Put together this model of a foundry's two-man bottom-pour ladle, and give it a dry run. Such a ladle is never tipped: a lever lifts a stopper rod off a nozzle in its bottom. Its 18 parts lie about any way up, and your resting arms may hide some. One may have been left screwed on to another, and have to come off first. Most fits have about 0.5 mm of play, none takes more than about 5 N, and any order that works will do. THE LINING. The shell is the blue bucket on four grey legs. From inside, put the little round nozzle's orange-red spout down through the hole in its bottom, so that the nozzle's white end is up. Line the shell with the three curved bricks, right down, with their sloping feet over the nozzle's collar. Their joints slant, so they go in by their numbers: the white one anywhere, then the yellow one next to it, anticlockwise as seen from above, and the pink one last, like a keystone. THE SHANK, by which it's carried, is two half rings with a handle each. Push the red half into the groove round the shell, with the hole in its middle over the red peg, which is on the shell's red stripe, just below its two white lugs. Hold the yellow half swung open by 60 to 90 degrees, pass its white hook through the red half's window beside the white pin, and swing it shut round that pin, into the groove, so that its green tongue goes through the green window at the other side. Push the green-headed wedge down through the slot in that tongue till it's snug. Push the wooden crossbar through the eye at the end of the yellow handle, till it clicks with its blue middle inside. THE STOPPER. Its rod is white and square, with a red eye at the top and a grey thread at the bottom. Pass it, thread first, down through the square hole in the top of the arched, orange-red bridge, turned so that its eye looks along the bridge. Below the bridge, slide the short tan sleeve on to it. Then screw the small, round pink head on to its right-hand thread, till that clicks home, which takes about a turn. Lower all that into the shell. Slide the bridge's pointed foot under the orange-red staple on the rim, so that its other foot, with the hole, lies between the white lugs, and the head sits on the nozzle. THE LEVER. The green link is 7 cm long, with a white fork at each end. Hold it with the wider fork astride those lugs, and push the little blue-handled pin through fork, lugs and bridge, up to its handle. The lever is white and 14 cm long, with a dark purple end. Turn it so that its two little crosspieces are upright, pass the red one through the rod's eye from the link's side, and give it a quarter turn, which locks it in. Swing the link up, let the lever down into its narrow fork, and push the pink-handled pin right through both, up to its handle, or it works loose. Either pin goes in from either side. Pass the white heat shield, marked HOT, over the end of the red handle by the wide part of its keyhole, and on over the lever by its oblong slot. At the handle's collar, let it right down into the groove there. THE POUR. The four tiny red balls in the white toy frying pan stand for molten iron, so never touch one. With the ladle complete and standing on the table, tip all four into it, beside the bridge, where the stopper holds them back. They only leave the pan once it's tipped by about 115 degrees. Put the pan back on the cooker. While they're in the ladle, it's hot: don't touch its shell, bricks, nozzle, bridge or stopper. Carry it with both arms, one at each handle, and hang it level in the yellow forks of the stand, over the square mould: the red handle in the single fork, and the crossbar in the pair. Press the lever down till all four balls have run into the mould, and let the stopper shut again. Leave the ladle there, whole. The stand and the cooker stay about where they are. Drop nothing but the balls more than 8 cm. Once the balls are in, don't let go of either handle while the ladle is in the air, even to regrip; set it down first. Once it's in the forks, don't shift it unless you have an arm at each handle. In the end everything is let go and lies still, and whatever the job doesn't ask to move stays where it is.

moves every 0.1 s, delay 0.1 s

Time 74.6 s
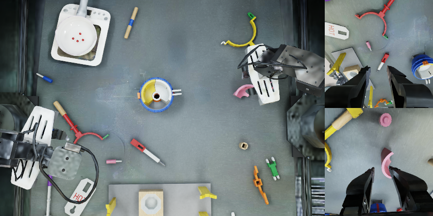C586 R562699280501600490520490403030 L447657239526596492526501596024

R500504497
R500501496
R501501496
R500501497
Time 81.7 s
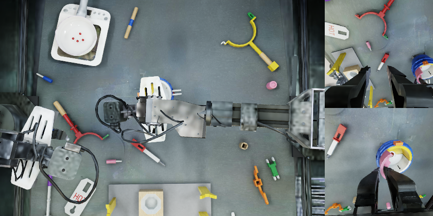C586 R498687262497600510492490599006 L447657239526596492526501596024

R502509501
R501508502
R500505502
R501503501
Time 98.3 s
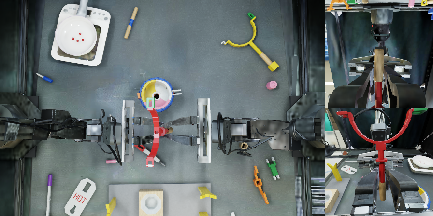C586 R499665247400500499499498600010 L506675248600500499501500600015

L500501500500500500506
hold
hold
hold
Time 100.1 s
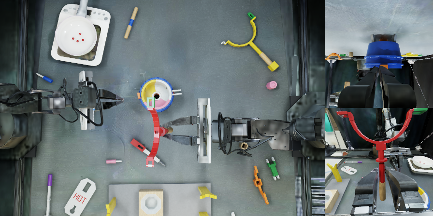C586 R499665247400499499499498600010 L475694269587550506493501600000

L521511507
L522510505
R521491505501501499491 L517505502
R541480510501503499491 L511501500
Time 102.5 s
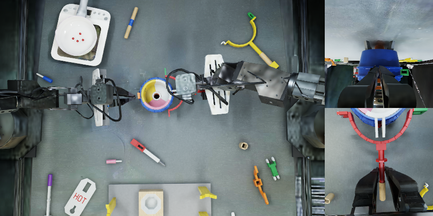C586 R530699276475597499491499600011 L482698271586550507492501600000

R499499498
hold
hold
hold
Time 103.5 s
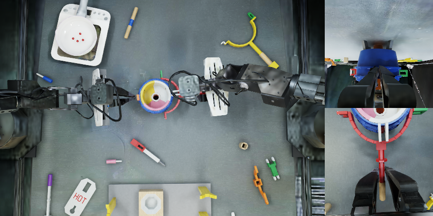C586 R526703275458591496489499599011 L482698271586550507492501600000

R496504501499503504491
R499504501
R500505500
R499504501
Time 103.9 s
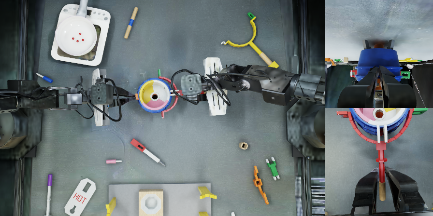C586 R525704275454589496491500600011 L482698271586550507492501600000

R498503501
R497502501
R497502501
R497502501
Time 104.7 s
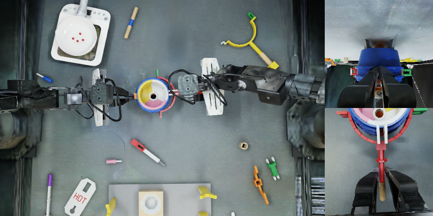C586 R523705275454589496492500600011 L482698271586550507492501600000

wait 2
R500502500
hold
R499501500
R498501500
R496500500
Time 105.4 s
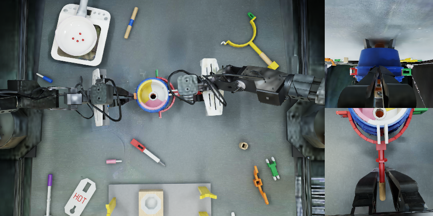C586 R523705275454589496492500600011 L482698271586550507492501600000

R496499500
R497500500
R498499500
R498498500500499499491
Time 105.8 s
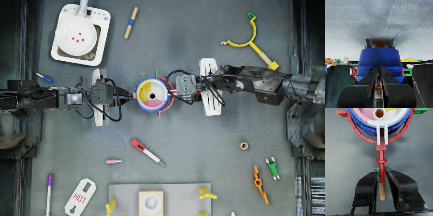C586 R522705275455589496492500600011 L482698271586550507492501600000

R498497500500499498491
R498496500500499498491
R499496500501500498491
R498495500501500498491
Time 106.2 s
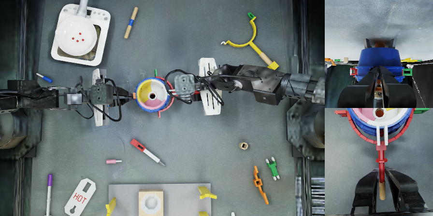C586 R522705275457590496492500600011 L482698271586550507492501600000

R498495499501499498491
R497494500500499498491
R497494500500499498491
R497494500501500498491
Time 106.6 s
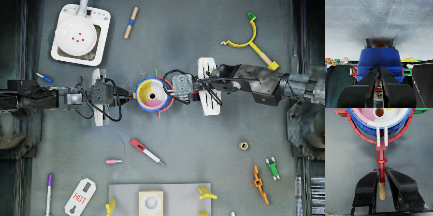C586 R522704275461592496492500600011 L482698271586550507492501600000

R498494500501500497491
R498494500501500497491
R498494500500500497491
R498493500501499497491
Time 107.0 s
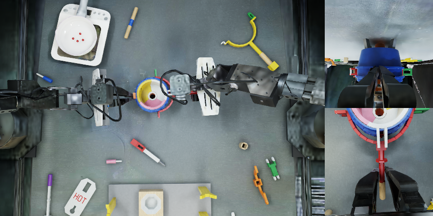C586 R523703275465594497492500600011 L482698271586550507492501600000

R498493500501499496491
R497493500501500496491
R497493500501500496491
R497493500501499497491
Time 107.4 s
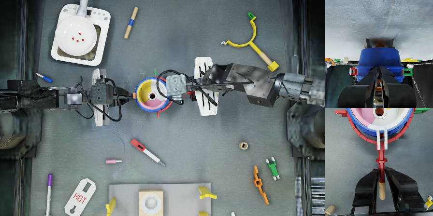C586 R522702275470595498492500600011 L482698271586550507492501600000

R497494501501499497491
R498493500500499497491
R497493500
R496494501
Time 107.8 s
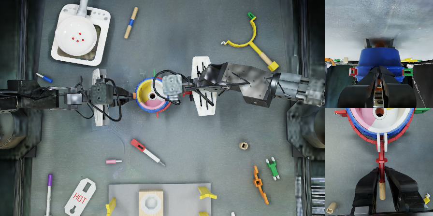C586 R522701275474597498492500600011 L482698271586550507491501600000

R496495500
R495495500
R496495500
R496495500
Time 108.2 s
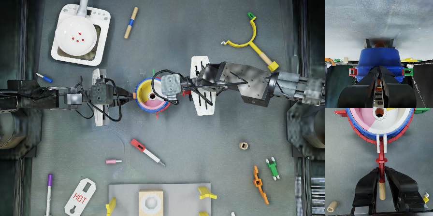C586 R522700275475597497492501600011 L482698271586550507491501600000

R496496500
R495496500
R500500500500500500491
R500500500
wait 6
R498500500
R496499500500500498491
R494498499
R493498499501501498491
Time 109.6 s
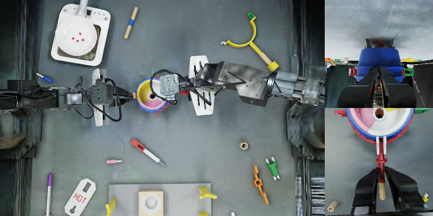C586 R521700275477597497491501600011 L482698271586550507491501600000

R491499499
R494499499501500498491
R500500500
hold
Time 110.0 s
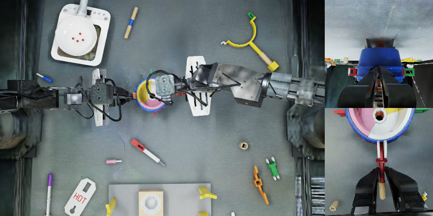C586 R520700275480598498492500600011 L482698271586550507491501600000

hold
hold
R499500500500500501514 L493496499
R499500500500500501514 L485492498
R500500500500500500512 L478488499
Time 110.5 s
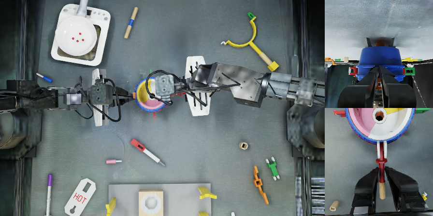C586 R519700275478598499493500600022 L481697271587549506492501600000

L475490500
R504490500 L482496500
R506481500 L489501500
R509468504500501500512 L494504500
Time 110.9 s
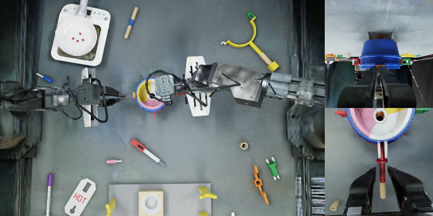C586 R521698274480598498492500600023 L476693270587549507492500600000

R512461507500502500512 L495505500
R527468525499511498507 L495505501
R540477543499520495500 L495505501
R552489554499527493500 L496504500
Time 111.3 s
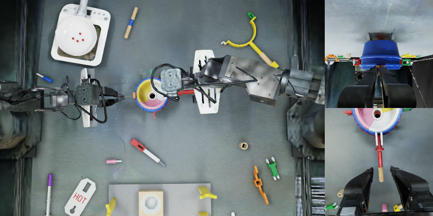C586 R527686280481598499502501600035 L475693270587549507492501600000

R559499552498529492500 L498502500
R563506545497529492500
R565508541497529492500
R568510535496530491500
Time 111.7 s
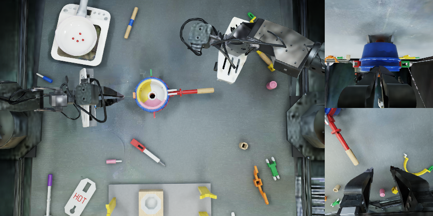C586 R546686298489599503537502593035 L474694270586550507492501600000

R570511531495531491500
R572513524495531491500
R574514520495532491500
R550510510496521494500
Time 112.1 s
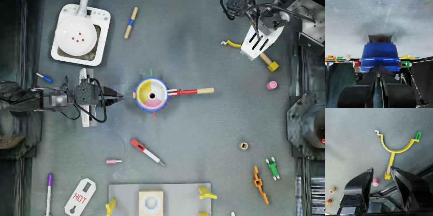C586 R566689307498600501565501576035 L474694270586550507492501600000

R526506503497509496500
R509504497498502498500
R506503496
R505504497
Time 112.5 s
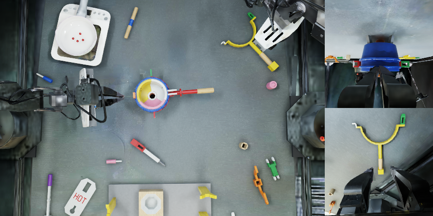C586 R575690310501600499575500567035 L474694270586550507492501600000

R504503497
R504503498
R503502498
R502501499
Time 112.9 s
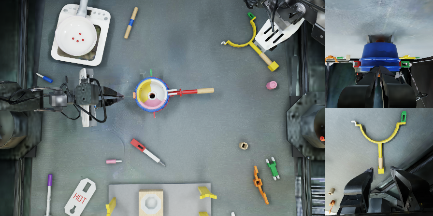C586 R575691309502600498575500567035 L474694270586550507492501600000

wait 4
R501514501
R501528500
R500536499500499499500
R500536499
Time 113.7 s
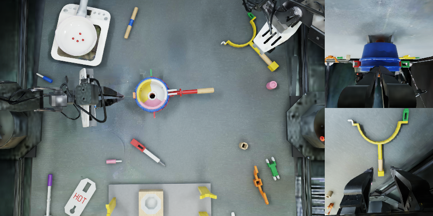C586 R576698309502600498575500566035 L474694270586550507492501600000

R500531499
R499527499
R499522499
R499519498
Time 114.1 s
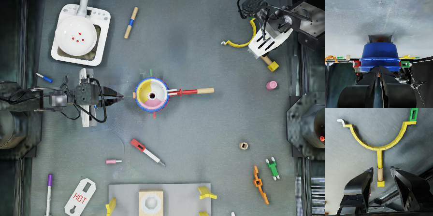C586 R576707309502600498575499566035 L474694270586550507492501600000

R499515498
R499513498
R499509498
R499505498
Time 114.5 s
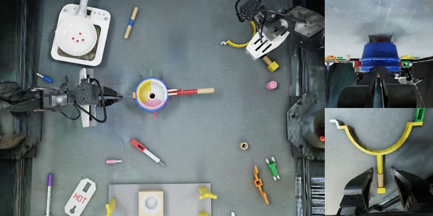C586 R577711309502600498575499566035 L474694270586550507491501600000

R499502498
R499502499
R499502498
R499501498
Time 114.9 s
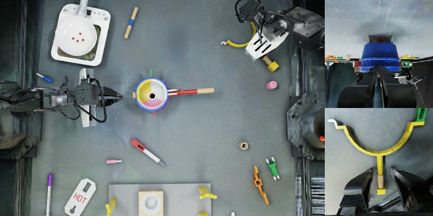C586 R577712309502600498575499566035 L474694270586550507492501600000

hold
hold
hold
hold
R500500500500500500466
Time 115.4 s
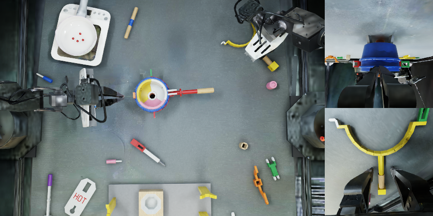C586 R576712308503600498575499567035 L474694270586550507491501600000

R500500500500500500466
R500500500500500500479
R500500500500500500491
R500500500500500500491
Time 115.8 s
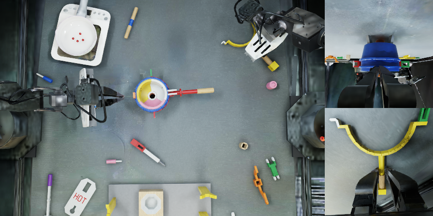C586 R576712308503600498574499567010 L474694270586550507492501600000

R500500501501500500491
R500500500
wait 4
R500485500 L512481489501502493540
R500470500 L524461477502504485540
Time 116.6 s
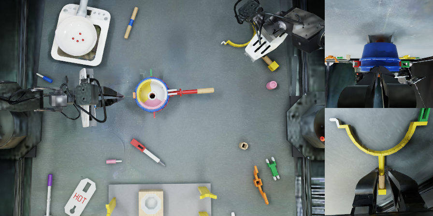C586 R576712308503600499574499567010 L475693270587549507491501600004

R491453500505498505491 L534450463502507479531
R480443501511495509491 L538448457500507476511
R457449501519489516491 L540459453499504477500
R438460499523485521491 L541471449500502479500
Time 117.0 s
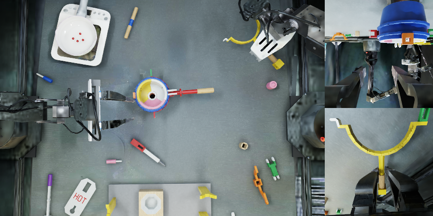C586 R571696307495599509570498571011 L487678257597525501498500600039

R427469494524483525491 L528484465500501486500
R427475489522483525491 L514491484499500493500
R428476483519483525491 L506494500499499497500
R430475478517483526491 L504495500
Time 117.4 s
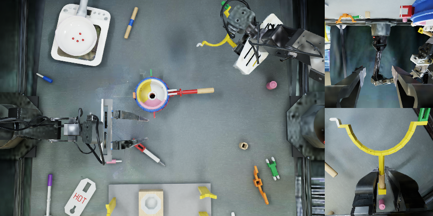C586 R549687304466590527556496582011 L493675248599515500500501600039

R433473470515484527491 L504495499
R437472465513484527491 L504495499
R441470458511484527491 L502497499
R445469454510484527491 L502498499
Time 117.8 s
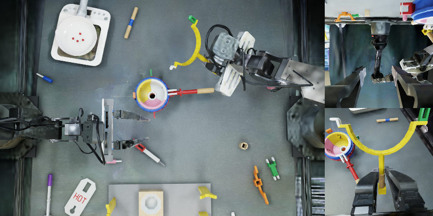C586 R526679292434569531539497592011 L494675248599514500500501600039

R451469448508484527491
R456470444506484526491
R464472440504484526491
R469474437503484526491
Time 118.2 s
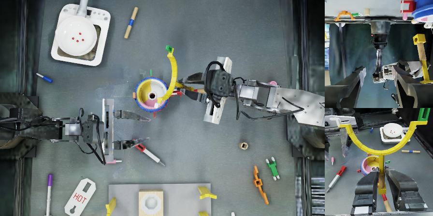C586 R508668270409537517518499598011 L494674248599514500500501600039

R473486437502484523491
R474498437500485520491
R484503461499491512491
R492501482499496506491
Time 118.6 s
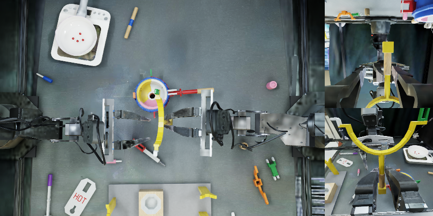C586 R500665248401515499499500600011 L494674248599513500500501600039

R497499500
R498499503
R499499503
R499499503
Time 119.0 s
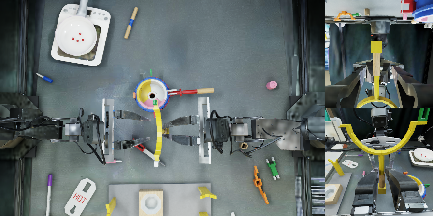C586 R500665247401513498499501600011 L494674248599514500500501600039

R499499503
R499500503
R499499502
R499499502
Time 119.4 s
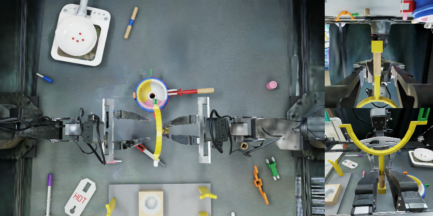C586 R500666248401513499499501600011 L494674248599514500500501600039

hold
hold
hold
hold
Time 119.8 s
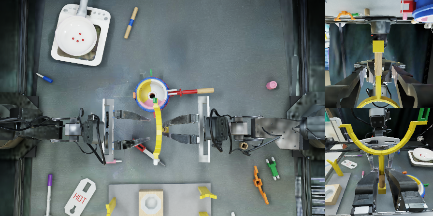C586 R500666248401513499499501600011 L494674248599514500500501600039

L508501500
L517503499
L521504499
L522503499
L518501500
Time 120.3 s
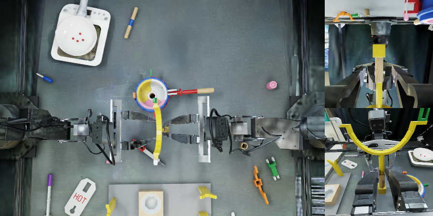C586 R500666248401513499499501600011 L500676248599514500500501600039

L514500501
L511500501
L510500502
L506500502
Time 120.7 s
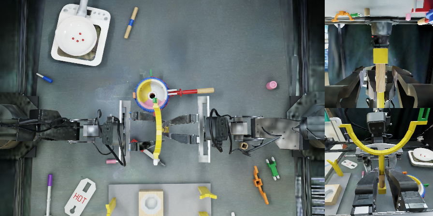C586 R500666248401513499499501600011 L504676247599514500500501600039

L503499503
L501499503
L501499503
L501499502
L501499502
L500499502
L500499502
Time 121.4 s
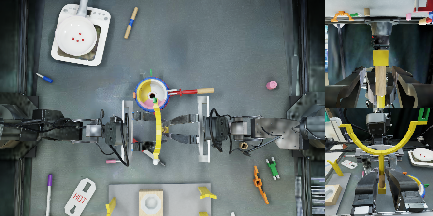C586 R500666248401513499499501600011 L505676247599514500500501600039

hold
hold
hold
L500499500500500500466
L500499500500500500466
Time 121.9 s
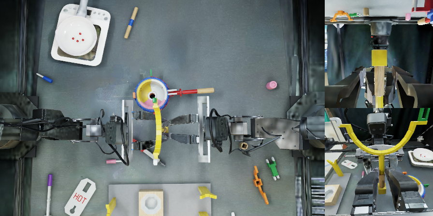C586 R500666248401513499499501600011 L505676248599514500500501600028

L500499500500500500479
L500499499500500500494
L500499500500500500495
L500499499500500500495
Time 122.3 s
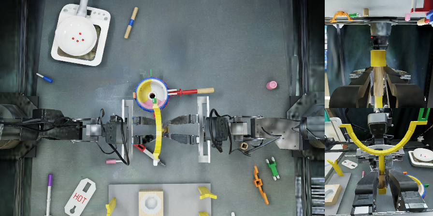C586 R500666248401513499499501600011 L505676248599514500500501600012

hold
hold
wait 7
R500500499500500500514
R500500499500500500509
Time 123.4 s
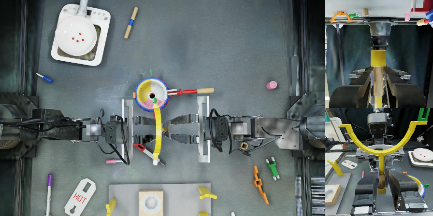C586 R499666248401513499499501600012 L505676248599514501499501600012

R500500500500500500507
hold
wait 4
R511498499
R522498499
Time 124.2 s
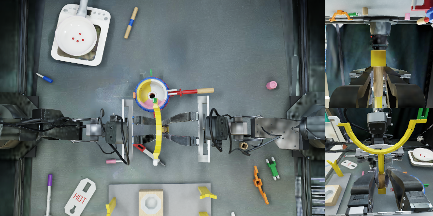C586 R500665248401513499500501600020 L505676248599514501499501600012

R534503508502500499508
R541510517505501499508
R535526535507502497505 L492498499490498506490
R527539548508501495500 L485496499481496513490
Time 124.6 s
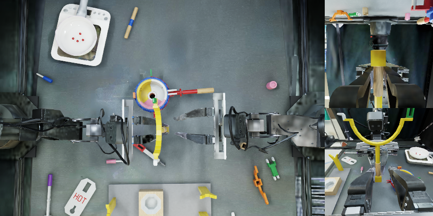C586 R511667253401513500499495600027 L505676248599515501499503600012

R524552550505499493500 L479508495472494522490
R526557547501498492500 L475523492468492529490
R532560537495495491500 L471533487469491533490
R537561529489493491500 L468535484470491534490
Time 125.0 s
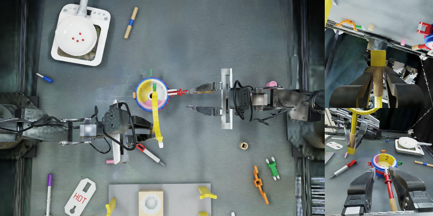C586 R519685271402521499497491600027 L497681246590544500483536592012

R528541516490495494500 L463533481472489536490
R516520504494497497500 L459531482474488537490
R506507493497498498500 L456525484479486538490
R504505494 L454521485481484538490
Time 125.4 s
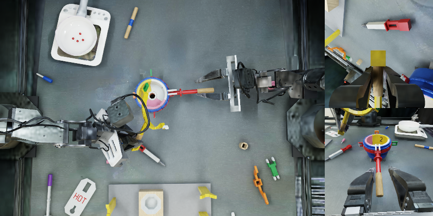C586 R525694276403525493492498600027 L483691239563577491450550570012

R504504495 L452516484483483538490
R504504495 L451512482483482538490
R503503496 L454507481486481539490
R502502497 L457506481487480541490
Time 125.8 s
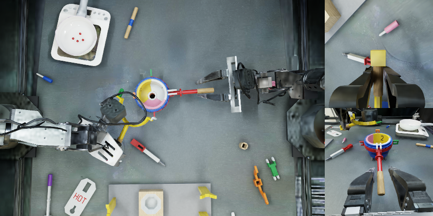C586 R525695276404526493493500600027 L467695233527595483417532545012

L474509485491483537490
L490514489494486532490
L508511496497491520490
L518506502499495510490
